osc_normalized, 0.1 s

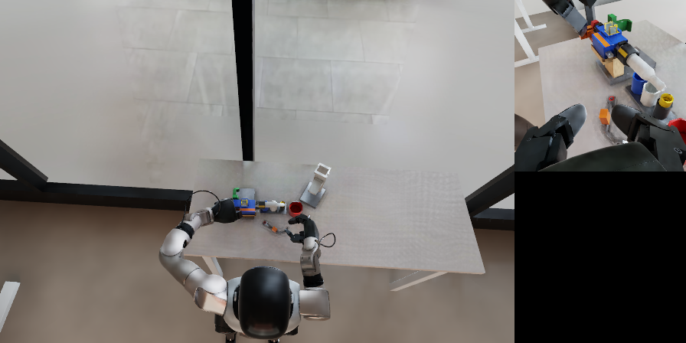R 291 -88 124, 27 84 -47, 93 -35 -9, 26, tips -12 65 128, -12 100 126, -47 42 59. L 333 148 109, 39 4 -92, 8 -100 -1, 15, tips 5 72 123, 6 94 129, 45 42 56. Camera -99 14 1254, 48 3 -88, 6 -100 1

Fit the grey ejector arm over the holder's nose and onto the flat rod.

[0.013, 0.022, -0.056, -0.054, -0.012, -0.017, 0.31, 0.000, 0.000, 0.000, 0.000, 0.000, 0.000, 0.000, 0.000, 0.000, 0.000, 0.000, 0.000, 0.000, 0.000, 0.000, 1.00, 0.000, 0.000, 0.000, 0.000, 0.000, 0.000, 0.000, 0.000, 0.000]
